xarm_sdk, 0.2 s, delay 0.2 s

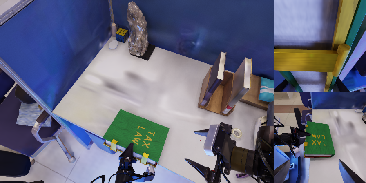R 324 -202 240, 20 83 -51, 97 -23 0, 86. L 310 -12 62, 97 7 -23, -23 4 -97, 56. Camera 166 -77 747, 50 13 -86, 24 -97 0
right.set_servo_cartesian([324.2, -201.6, 239.7, 179.6, -59.1, 77.1])
right.set_gripper_position(832)
left.set_servo_cartesian([309.8, -11.7, 62.0, -103.3, 3.0, -86.6])
left.set_gripper_position(542)

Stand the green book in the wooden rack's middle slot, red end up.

right.set_servo_cartesian([324.2, -201.6, 239.5, 179.6, -59.1, 77.2])
right.set_gripper_position(836)
left.set_servo_cartesian([309.0, -11.8, 60.5, -103.6, 3.0, -86.8])
left.set_gripper_position(158)
